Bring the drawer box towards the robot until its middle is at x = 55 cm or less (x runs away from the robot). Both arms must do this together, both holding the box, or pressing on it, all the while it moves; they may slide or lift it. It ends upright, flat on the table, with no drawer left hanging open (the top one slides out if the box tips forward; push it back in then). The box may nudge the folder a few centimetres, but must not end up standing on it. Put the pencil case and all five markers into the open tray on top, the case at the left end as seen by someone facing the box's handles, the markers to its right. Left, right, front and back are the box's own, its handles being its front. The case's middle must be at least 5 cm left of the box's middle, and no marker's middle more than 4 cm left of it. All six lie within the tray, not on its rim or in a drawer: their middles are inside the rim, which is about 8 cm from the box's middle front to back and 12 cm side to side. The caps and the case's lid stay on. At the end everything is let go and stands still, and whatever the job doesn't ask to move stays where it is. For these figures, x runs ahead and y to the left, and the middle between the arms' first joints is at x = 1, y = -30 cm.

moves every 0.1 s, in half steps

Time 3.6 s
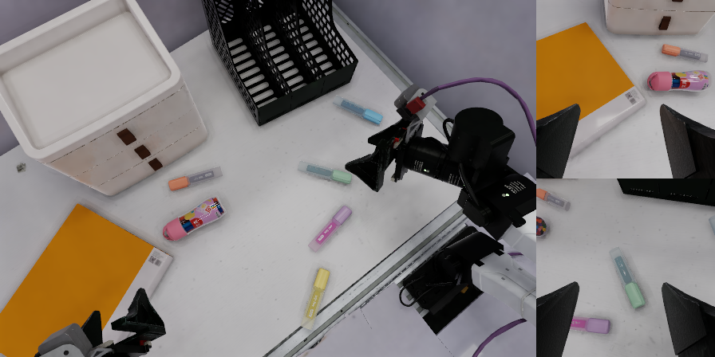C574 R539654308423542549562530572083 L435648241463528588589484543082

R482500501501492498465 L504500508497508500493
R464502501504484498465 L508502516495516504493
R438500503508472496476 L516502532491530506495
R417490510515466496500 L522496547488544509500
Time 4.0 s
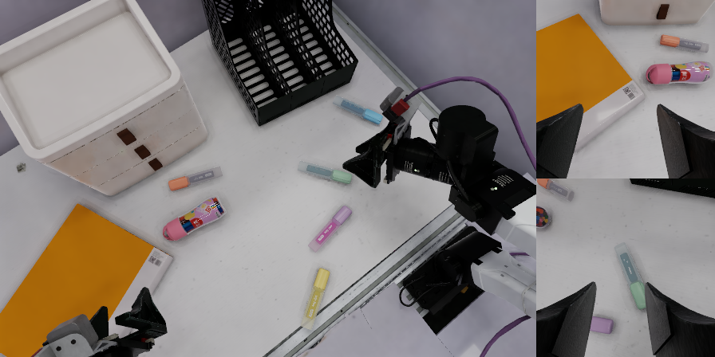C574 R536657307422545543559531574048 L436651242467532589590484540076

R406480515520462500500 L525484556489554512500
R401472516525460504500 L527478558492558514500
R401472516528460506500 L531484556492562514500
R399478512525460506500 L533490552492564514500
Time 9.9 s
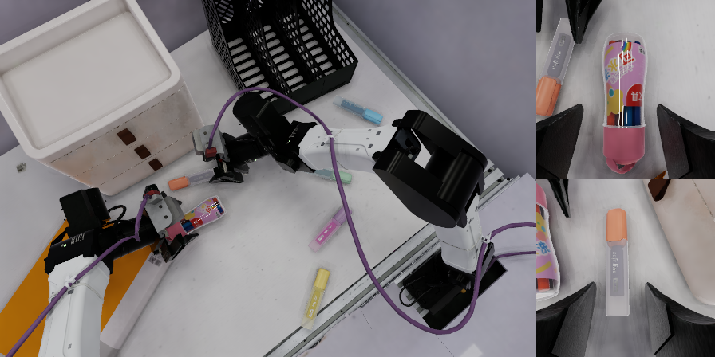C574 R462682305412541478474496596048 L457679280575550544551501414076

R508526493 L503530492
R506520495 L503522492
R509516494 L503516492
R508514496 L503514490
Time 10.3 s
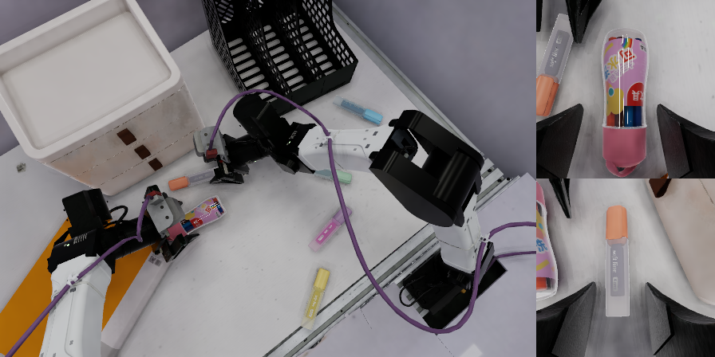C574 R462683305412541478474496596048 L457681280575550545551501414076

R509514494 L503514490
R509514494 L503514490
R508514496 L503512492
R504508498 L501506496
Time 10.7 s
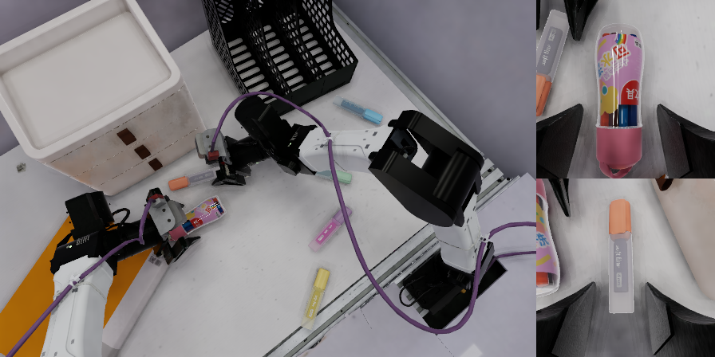C574 R463685304412542477474497596048 L457682279575550544550501413076

hold
hold
hold
hold
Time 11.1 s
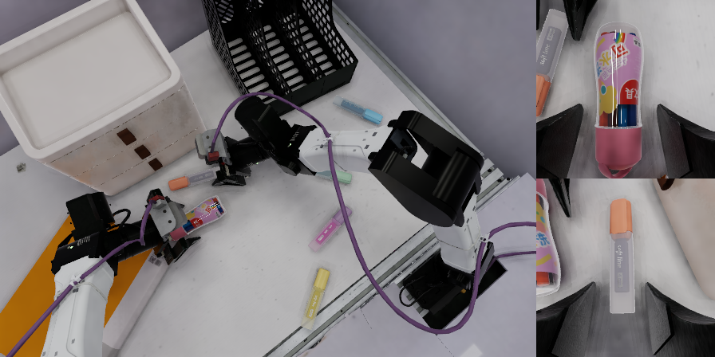C574 R463685304412542477474497596048 L457683279575550544550502413076

R499500502501500498460 L500498500500500500460
R499500502501500498460 L500498500500500500460
R499500502500500500464 L500498500500500500460
R499498502498500499478 L500496500500500500460
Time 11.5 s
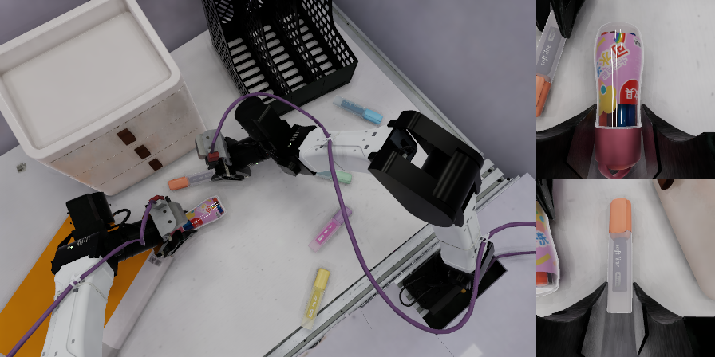C574 R463685304412542477474496596023 L457683279575550544550502413043

R499498502498500499478 L500496500500500500460
R499498502498500499478 L500496500500500500460
L500474500
L500452500500498500490
L491426498502492501490
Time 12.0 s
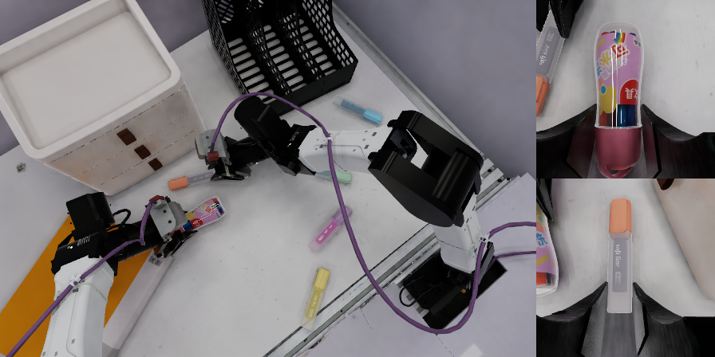C574 R463685304412542477474497596023 L457683278575550543550500413043

L481398498503486502490
L474382501506484502490
R502484501 L463368502509478504490
R502470501 L452372501506474505490
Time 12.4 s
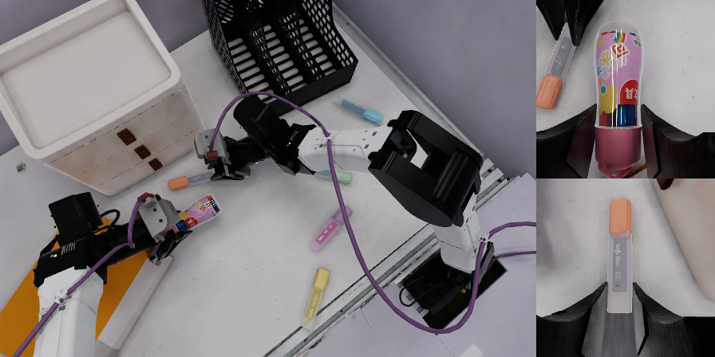C574 R463685304412543477474497596023 L456672277573550547555500416043

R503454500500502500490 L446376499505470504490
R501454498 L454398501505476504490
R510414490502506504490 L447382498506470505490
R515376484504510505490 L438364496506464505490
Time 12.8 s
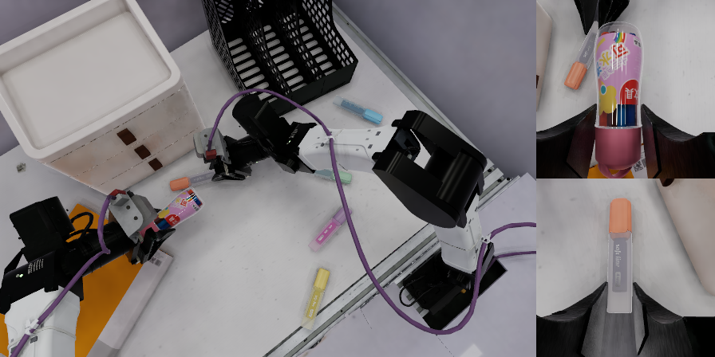C574 R464683304414545478474499597021 L450661276567550555564500423043

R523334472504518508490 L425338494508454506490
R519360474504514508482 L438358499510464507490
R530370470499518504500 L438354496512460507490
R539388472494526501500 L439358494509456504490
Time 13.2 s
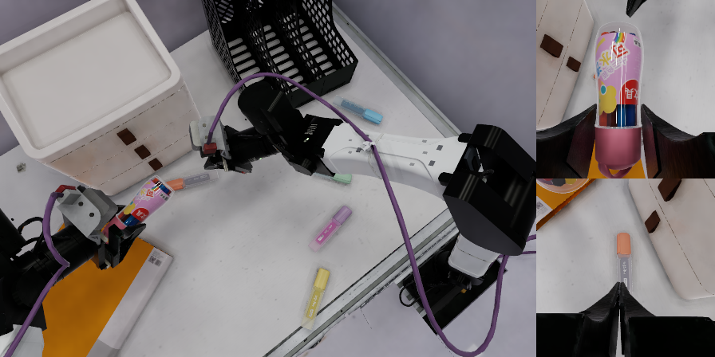C574 R465661301410540483479493597000 L441645276556549567575503434043

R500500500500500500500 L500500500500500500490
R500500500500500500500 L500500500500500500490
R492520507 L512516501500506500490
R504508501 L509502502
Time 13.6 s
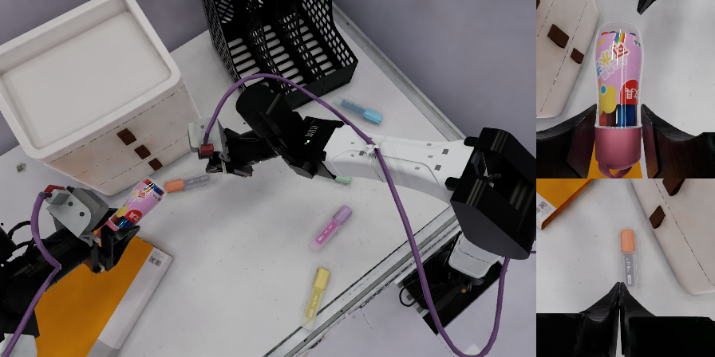C574 R466661299411543484481497598000 L439644275553550568579501438043

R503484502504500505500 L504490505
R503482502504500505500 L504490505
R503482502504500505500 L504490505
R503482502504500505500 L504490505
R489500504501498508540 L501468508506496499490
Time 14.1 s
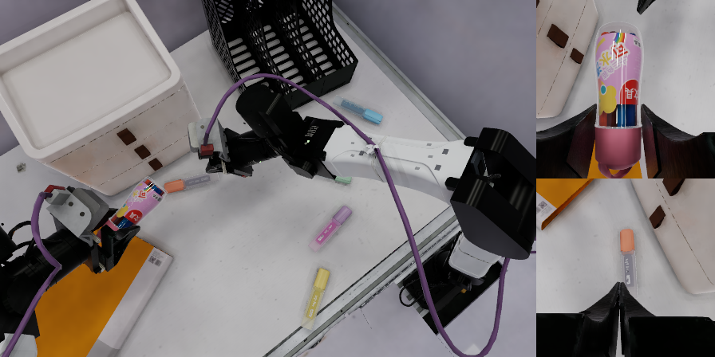C574 R466661299411543484481497598004 L439644275553550568579501438043

R475516506497496510540 L497448510507490500490
R470526507496496512538 L492418514508480499490
R468540506494496508508 L487390518513474502490
R471536506492496507500 L483374520515472506490
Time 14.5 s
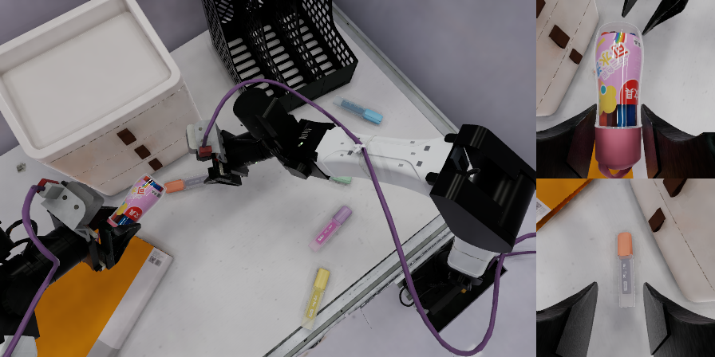C574 R463664300410540483480496598045 L440642275552550569581496442043

R474518505494496508500 L476358525520466510490
R471506506494496511500 L473358530520462510490
R471502506494498511500 L470366530518458506490
R472504507494498511500 L460372540518454506490
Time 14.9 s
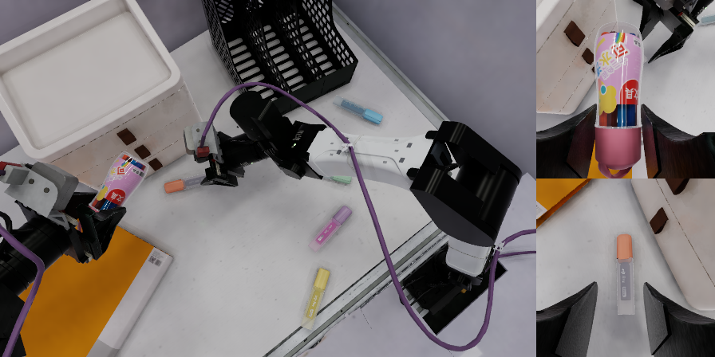C574 R461668300410538481479497598045 L438625279541547579589499455043

R476510505494498508500 L451374548519448504490
R479508504495498506500 L454388545520454507490
R479506504495498506500 L445404556520450507490
R479506504497498508500 L438422566518448506490
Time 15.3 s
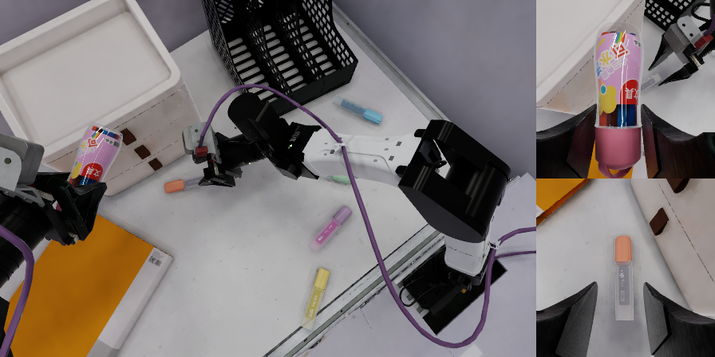C574 R459670301409537481478498598045 L435613285526543587596502471043

R478508503494498508500 L427436580518444503490
R480512503494498508500 L420446590519440502490
R482514501495498506500 L414456591519438502490
R483512502495498506500 L413454590523436502490
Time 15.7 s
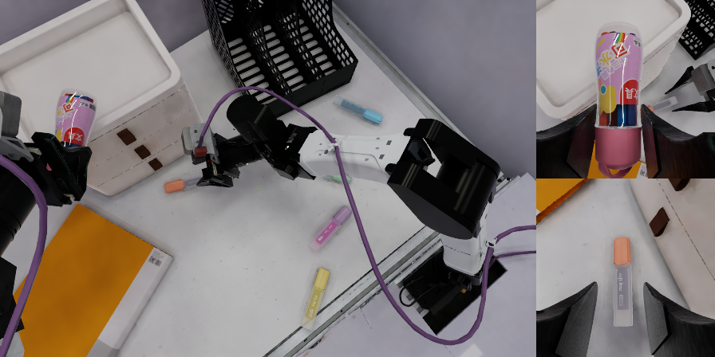C574 R458672301409536480478499598045 L429611295510541591599501489043

R486506502496498505500 L411450588526434505490
R486502502496498505500 L411446586529432504490
R489498502496498505500 L414446578531434506490
R489498502496498505500 L417448570531436506490
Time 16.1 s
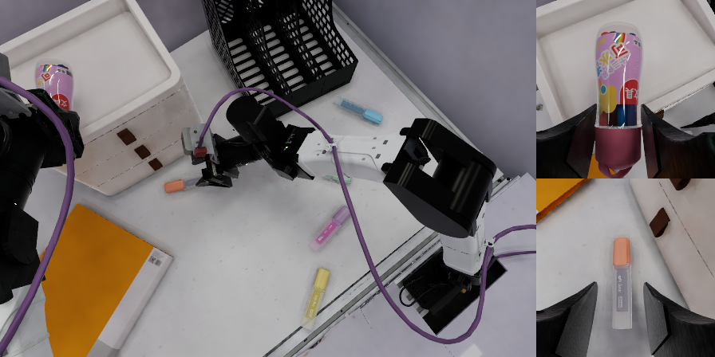C574 R457673301409535479477499597045 L421612309486538591599501515043

R489500502 L425454556529442504490
R490502503 L431456548529446504490
R492502501 L440458537528452506490
R496500502 L444458531528456506490
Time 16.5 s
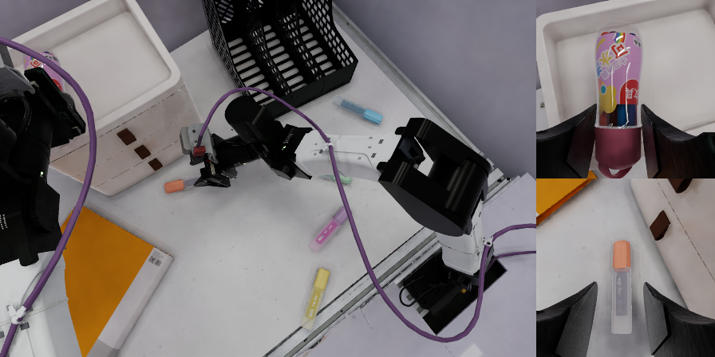C574 R456673301408534478477500597045 L415616316470536588595499533043

L451454526525462506490
R499496502 L456450522527466508490
L460450517525468506490
L463454512522472507490
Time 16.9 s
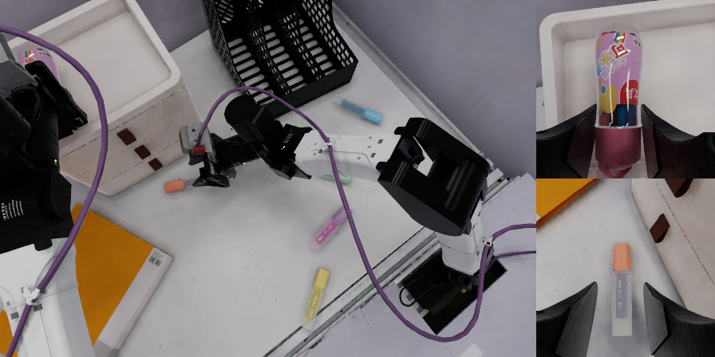C574 R456673301408533478477500597045 L413618318462534586591499540043

L466458512522474507490
L468462513522474507490
L469462512521476506490
L472466511521478506490
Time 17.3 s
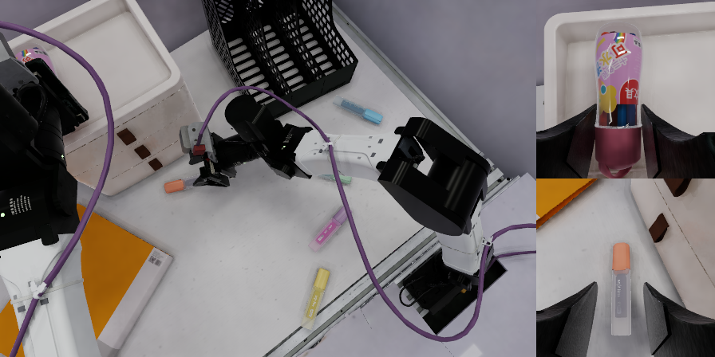C574 R456672301408533478477500597045 L412618319458533584589498546043

L473470510518480506490
L471468508518482506490
L472466507517484508490
L474466508515484506490
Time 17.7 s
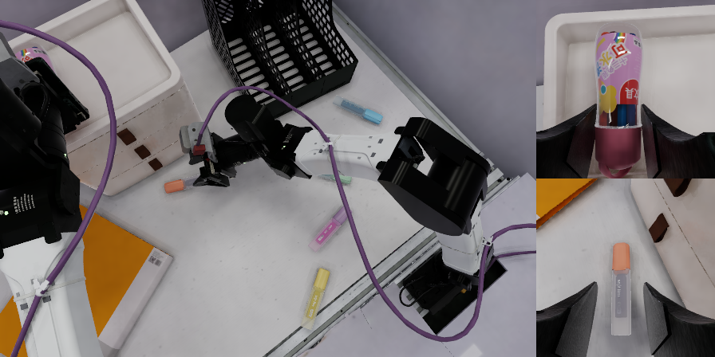C574 R456672301408533478477500597045 L412618320456532584588498547043

L475468506515486506490
L475468506515486506490
L478464503515486506490
L482468501514490505490
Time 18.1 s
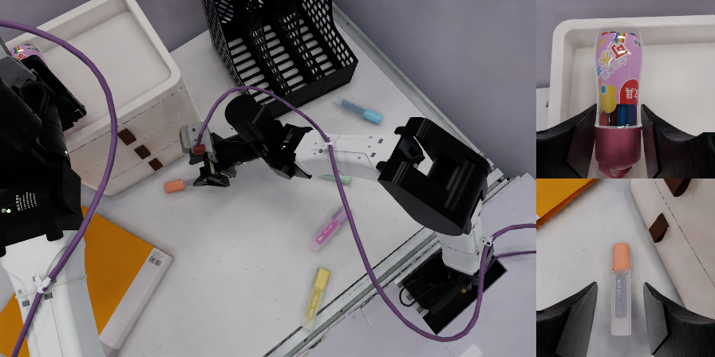C574 R456672301408533478477500597045 L410617320453529583587498550043

L489474502510492503490
L494484501506496502490
L498492499
L501496498
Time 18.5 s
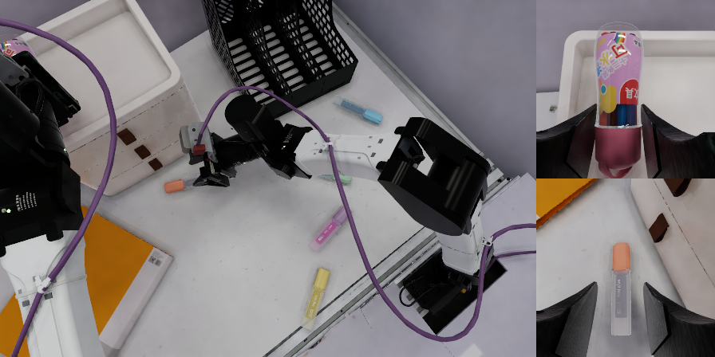C574 R456672301408533478477500597045 L408615321449525582585497553043

L503496500
L503498500
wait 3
R502516501 L501502498
R502532501498500496500 L501506498
R501542498 L500508497496502499490
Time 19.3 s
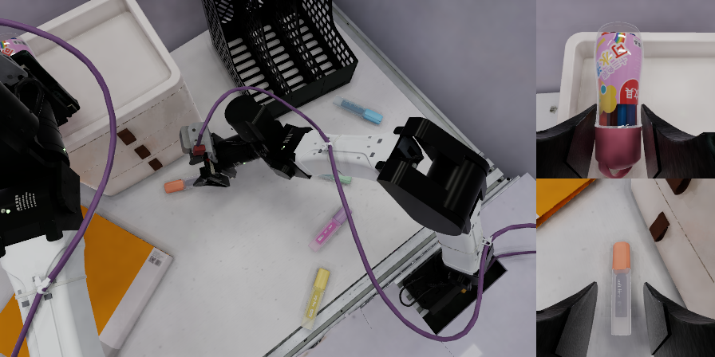C574 R456674301408533478477501597045 L408614321449524583585497553043

R500548500 L496512495
R500538500 L496512495
R499528502 L496512495
R499522502 L500512497
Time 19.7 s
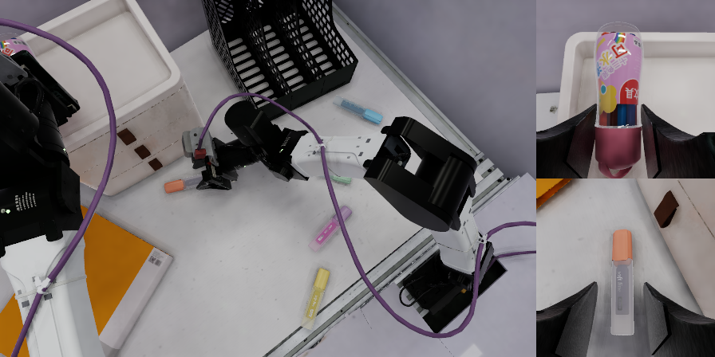C574 R456680301409535477477502597045 L408614321449524583585497553043

R499522502502500501500 L500512497
R500524500 L500512497
R500524500 L500512497
R500524500 L501512498
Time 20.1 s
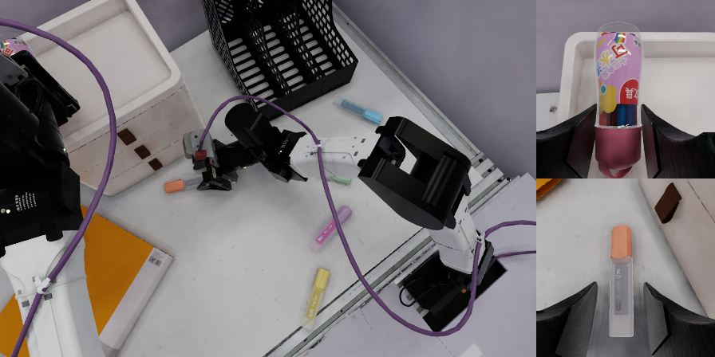C574 R456682301409535477477503597045 L408614321449525583585497553043

R500526500 L501512498
R500520500 L501508498
R500514500 L500506497
R500508500
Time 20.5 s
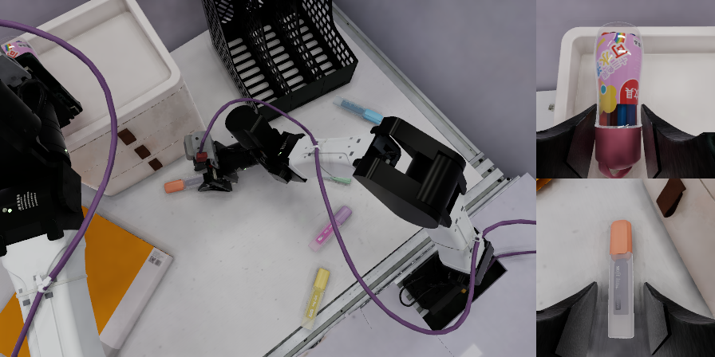C574 R456684301409535477477503597045 L408616321450526583585497552043

R500506500
R500506500 L498494499
R500508500 L498490499
R500508500 L498490499
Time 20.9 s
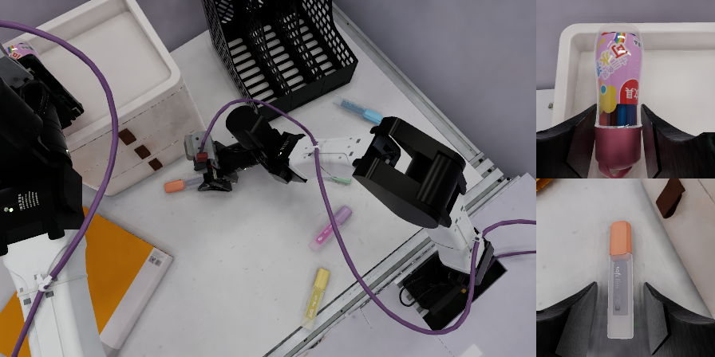C574 R456684301409535478477502597045 L409617321450527582585497552043

R500506500 L498490499
L498490499
L498490499
L498490499
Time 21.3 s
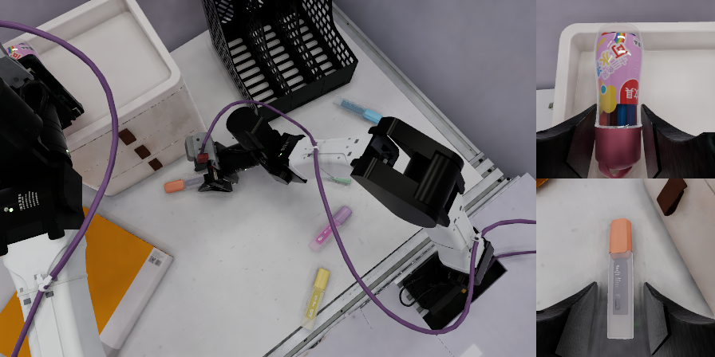C574 R456685301409535478477502597045 L409617320450527582585498552043

L498490499
L498490499
L498490499
L498492499
L498492499
L498496499
L500496500
L498496499
L498496499
L500496500
L500496500
L500496500
L498496499
L500496500
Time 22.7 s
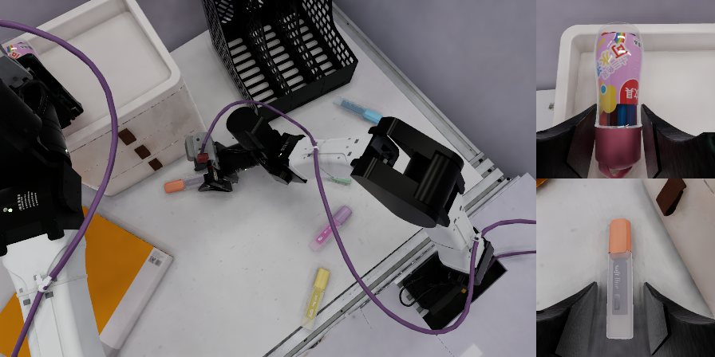C574 R456685301409535478477502597045 L409617320450527582585497552043

R500500500500500500460 L500496500500500500520
R500500500500500500460 L500496500502500501520
R500498500500500500468 L500482500505500504520
R500498500500500500477 L500480497505500504500
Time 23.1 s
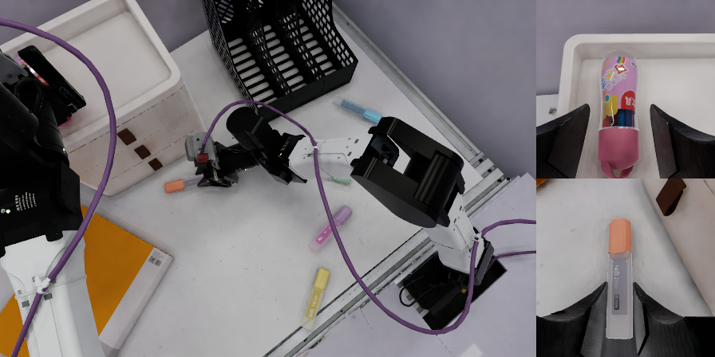C574 R456685301409535478477502597024 L408614321450523583585497552062

R500498500500500500477 L501460496510498507500
R501498498500500500477 L503436492514498511500
R500478497 L497424478518498513500
R500456497 L492420464519498514500
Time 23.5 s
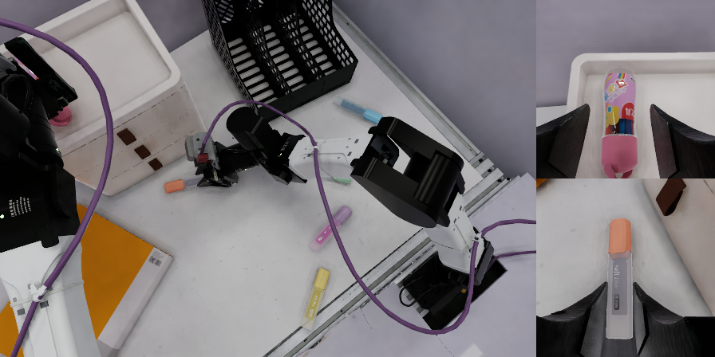C574 R456685301409535478477502597024 L408605320449515585586497552062

R497428488500504500490 L482446451514498511500
R494402481502506501490 L472472447508498509500
R490392480502508504490 L468502459504496505500
R487384468501508506490 L476530475
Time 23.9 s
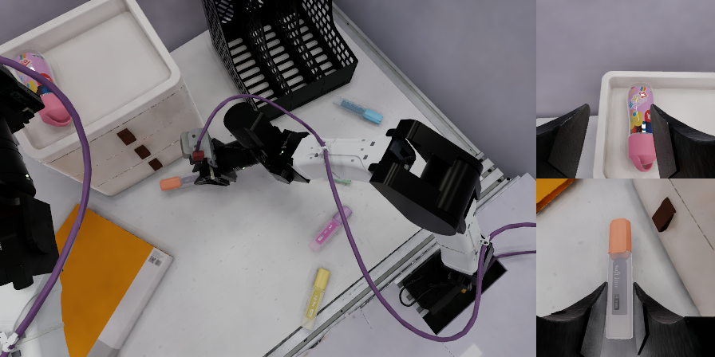C574 R456677300409536480479500598024 L404595312446505584584497554062

R487394460499510504490 L487550488494502501500
R490398457496514502490 L493560492492504501500
R493418470496512502490 L498552496493504500500
R493414472496514502490 L498540493494504501500
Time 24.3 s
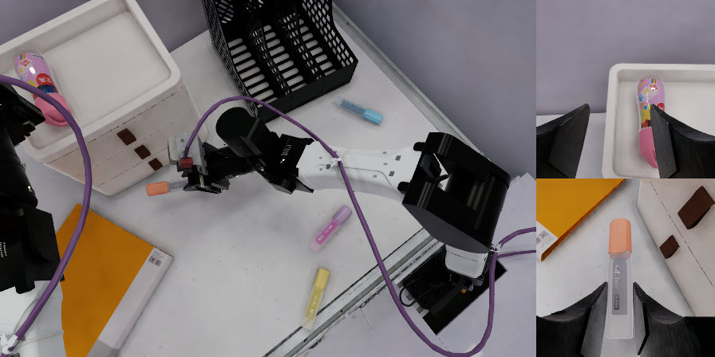C574 R454664294407534484482499598024 L401600309445505584584498555062

R492410477496516505490 L499532492
R492396471496518505490 L500536490
R490400477498514509490 L500536493
R487386480499516512490 L501538496496502499500
